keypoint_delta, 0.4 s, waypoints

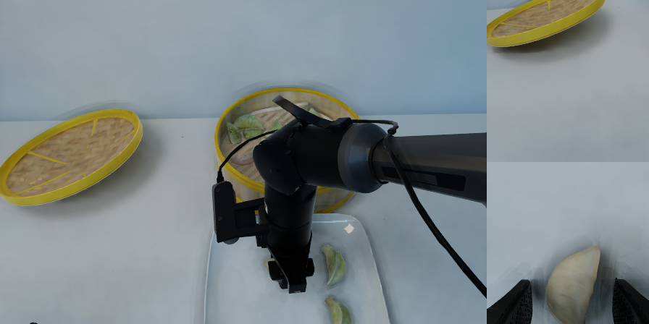R 39 507 286, 0 100 1, -9 -1 100, 48. L -282 400 154, 2 37 93, 99 8 -6, 99. Camera 533, -3 72 69, 100 4 0

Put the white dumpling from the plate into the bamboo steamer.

R500507499497500519501499485
